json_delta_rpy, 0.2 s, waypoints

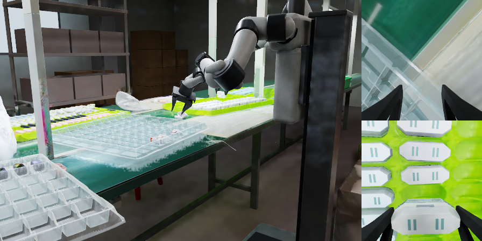R 533 -375 77, 3 17 -98, 98 -18 0, 64. L 409 208 66, 49 -5 -87, -68 -65 -34, 42. Camera -451 1287 304, 60 -77 -20, -79 -61 -1

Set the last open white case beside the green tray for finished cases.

{"right": {"position": {"x": 0.0, "y": -0.1, "z": 0.1}, "rotation": {"roll": 0.1, "pitch": 0.1, "yaw": 0.0}, "grip": 0.26}, "left": {"position": {"x": -25.5, "y": 70.7, "z": 4.8}, "rotation": {"roll": 5.4, "pitch": 6.2, "yaw": -5.6}}}
